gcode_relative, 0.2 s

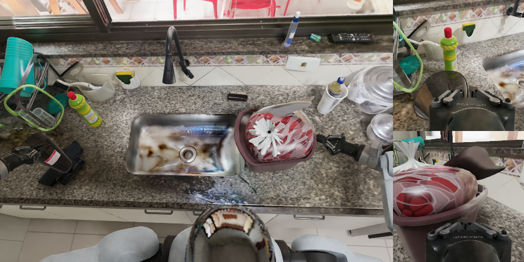R 476 -369 136, 55 77 -33, 81 -58 0, 0. L 366 677 256, 71 -27 -65, -35 -94 0, 13. Camera 2 19 1116, 45 8 -89, 4 -100 -7

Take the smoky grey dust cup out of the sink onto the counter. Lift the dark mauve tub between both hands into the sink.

T2 G91 G1 X-0.1 Y0.3 Z0.6 A0.1 B-0.1 C-0.1 S43.6
